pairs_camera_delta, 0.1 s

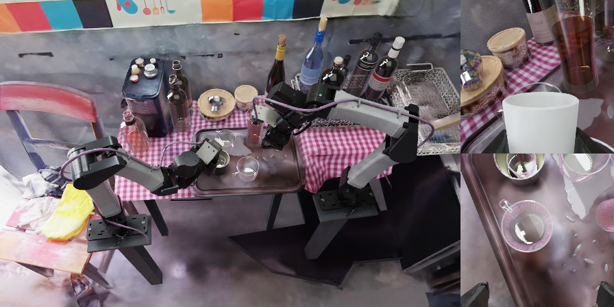R 117 -49 1030, -44 36 82, 33 -79 52, 62. L -53 -19 1133, 54 -56 64, 77 63 -10, 34. Camera 1081, 0 -55 -84

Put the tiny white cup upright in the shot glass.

R: position x=-42 y=-3 z=-16 rotation rx=+1.0 ry=-3.1 rz=-2.0 grip=+1 | L: position x=+31 y=-4 z=-37 rotation rx=+8.8 ry=+7.6 rz=+5.1 grip=-34
